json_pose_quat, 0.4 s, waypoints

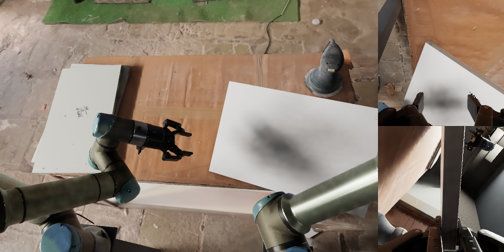R 467 -638 191, 42 91 6, -47 16 87, 20. L 355 -14 194, 12 -75 -65, 99 12 4, 66. Camera -9 -195 1073, 43 19 -88, 11 -98 -16
{"right": {"position": [0.467, -0.638, 0.191], "rotation": [0.334, -0.030, 0.684, 0.648], "gripper": 0.020}, "left": {"position": [0.355, -0.014, 0.194], "rotation": [0.323, 0.608, 0.676, -0.262], "gripper": 0.066}}

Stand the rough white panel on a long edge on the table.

{"right": {"position": [0.443, -0.601, 0.291], "rotation": [0.421, -0.223, 0.621, 0.622], "gripper": 0.000}, "left": {"position": [0.307, -0.009, 0.213], "rotation": [0.379, 0.554, 0.675, -0.307]}}
